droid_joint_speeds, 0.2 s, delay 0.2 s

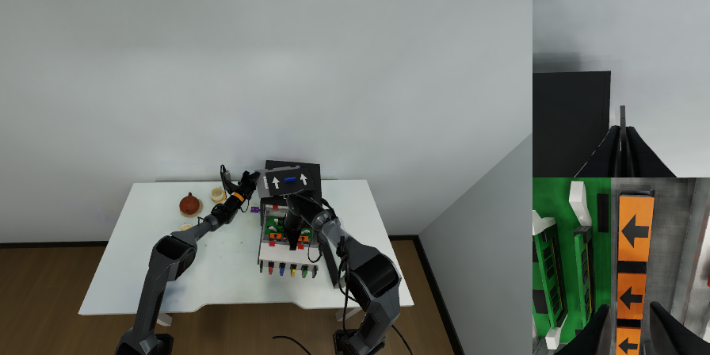R joints 36 102 -85 0 71 117, 329 -133 168, 5 7 -100, -100 6 -5, 26. L joints -17 136 -97 10 -37 -101, 587 -19 195, 84 -54 0, 0 0 100, 3. Camera -51 -34 945, 64 -2 -77, -3 -100 1

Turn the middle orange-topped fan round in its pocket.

[-0.03, 0.02, 0.07, 0.01, -0.07, 0.09, 0.75, 0.00, 0.00, 0.00, 0.00, 0.00, 0.00, 1.00]
